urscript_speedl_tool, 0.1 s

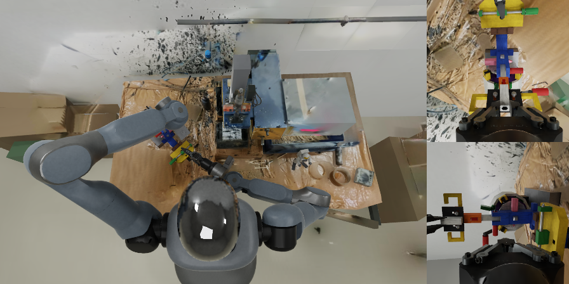R -161 1082 382, -81 13 58, 10 99 -7, 0. L -243 951 466, -35 86 36, -72 0 -69, 16. Camera 1283, -1 93 36, 100 1 0

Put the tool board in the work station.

speedl(in_tool([0.000, 0.000, 0.000, 0.00, 0.00, 0.00]), a=5) # right
rq_move(255) # right
speedl(in_tool([0.007, -0.001, 0.008, 0.00, 0.00, 0.00]), a=5) # left
rq_move(255) # left
